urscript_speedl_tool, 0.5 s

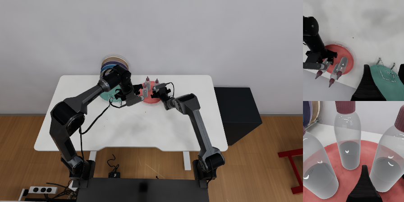R 35 971 705, -33 41 85, 93 0 37, 55. L -110 736 473, 9 99 11, -92 12 -38, 47. Camera 1011, -1 85 53, 100 1 0

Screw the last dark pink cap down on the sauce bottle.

speedl(in_tool([0.015, 0.000, -0.128, 0.00, -0.01, 0.00]), a=5) # right
rq_move(112) # right
speedl(in_tool([0.000, 0.000, 0.000, 0.00, 0.00, 0.00]), a=5) # left
rq_move(131) # left
